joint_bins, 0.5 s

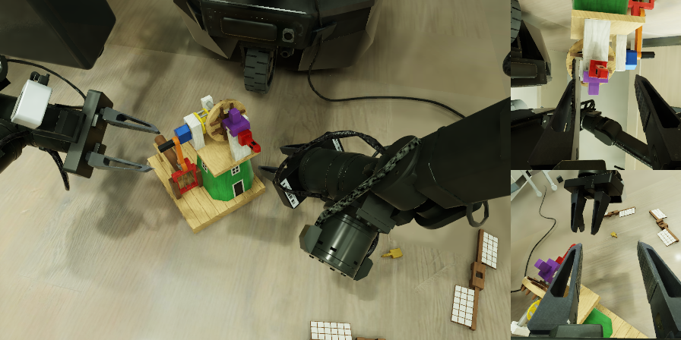R joints 28 89 -45 -38 57 -55, 272 -43 281, -4 100 -8, 92 0 -40, 44. L joints -26 87 -58 13 -26 -69, 206 114 221, -46 -68 -57, 86 -51 -7, 41. Camera 516 163 642, -56 -14 -82, -25 97 0

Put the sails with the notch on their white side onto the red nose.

128 128 128 128 128 128 115 141 133 119 118 133 113 106
